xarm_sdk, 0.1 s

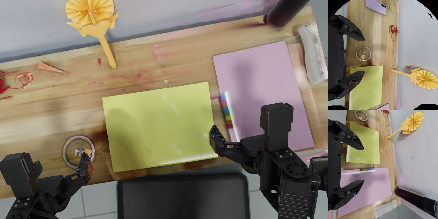R 330 -122 131, 49 24 -83, 17 -97 -18, 108. L 248 282 130, 52 7 -85, 18 -98 3, 108. Camera 301 5 852, 8 6 -100, 0 -100 -6
right.set_servo_cartesian([329.5, -122.5, 130.6, -167.9, -31.4, 3.8])
right.set_gripper_position(850)
left.set_servo_cartesian([247.8, 282.0, 130.5, 177.8, -31.6, 11.5])
left.set_gripper_position(850)

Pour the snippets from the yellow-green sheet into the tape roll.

finish()
